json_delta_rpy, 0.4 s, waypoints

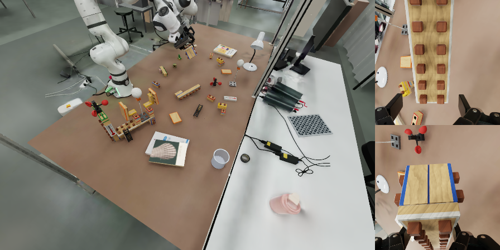R 351 -64 266, 30 54 -79, -72 -41 -55, 64. L 290 80 236, 61 10 -79, -70 -41 -59, 85. Camera 865 -1173 860, -23 55 -80, 89 46 6

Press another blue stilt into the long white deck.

{"right": {"position": {"x": -0.1, "y": -0.9, "z": -0.1}, "rotation": {"roll": -0.1, "pitch": -0.1, "yaw": 0.1}, "grip": 0.26}, "left": {"position": {"x": 26.6, "y": 5.0, "z": -34.2}, "rotation": {"roll": 0.0, "pitch": 0.1, "yaw": 0.1}}}
